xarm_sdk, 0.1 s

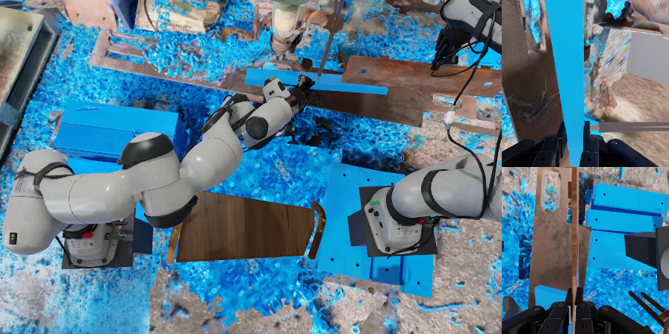R 380 -587 267, -18 3 -98, -97 14 18, 6. L 417 -247 102, 64 -57 -51, 58 -7 81, 22. Camera -175 -17 1163, 28 -1 -96, -4 -100 0
right.set_servo_cartesian([379.6, -587.5, 266.8, 169.4, 0.1, -98.0])
right.set_gripper_position(60)
left.set_servo_cartesian([416.7, -246.6, 101.6, 122.3, 16.8, 58.7])
left.set_gripper_position(207)

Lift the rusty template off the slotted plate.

right.set_servo_cartesian([380.6, -586.4, 266.7, 169.5, 0.2, -97.9])
right.set_gripper_position(0)
left.set_servo_cartesian([423.5, -241.8, 84.3, 121.1, 14.7, 57.8])
left.set_gripper_position(4)
